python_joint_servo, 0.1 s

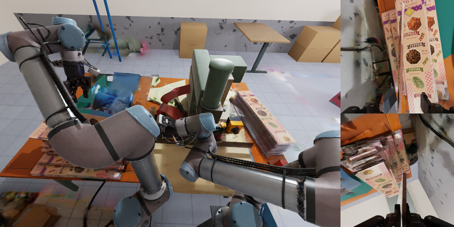R joints -32 -81 -131 3 116 10, 290 198 361, 5 90 -42, -92 21 34, 8. L joints -49 -102 -56 -126 106 143, 406 511 470, -35 6 -94, 91 -21 -35, 63. Camera -87 72 920, 68 1 -73, 4 -100 2
right.servo_j([-0.552, -1.414, -2.282, 0.054, 2.016, 0.167])
right.gripper.move(0.008)
left.servo_j([-0.861, -1.774, -0.972, -2.193, 1.848, 2.494])
left.gripper.move(0.063)

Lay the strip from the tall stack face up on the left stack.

right.gripper.move(0.000)
left.servo_j([-0.843, -1.761, -1.049, -2.153, 1.842, 2.514])
left.gripper.move(0.060)
